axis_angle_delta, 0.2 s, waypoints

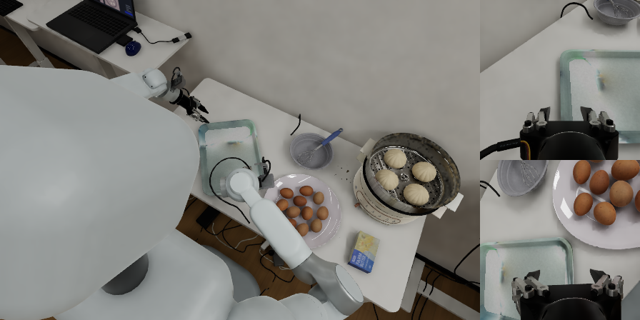R 434 16 100, 42 12 -90, -71 -57 -41, 90. L 632 359 72, 35 -50 -79, -78 -63 5, 56. Camera 31 -186 1071, 42 26 -87, 53 -85 0

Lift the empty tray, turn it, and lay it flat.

right position: 0.0 0.0 -0.4; rotation: -0.81 -0.19 0.55 0.1; gripper: 4.9
left position: 0.1 0.1 -0.2; gripper: 2.3
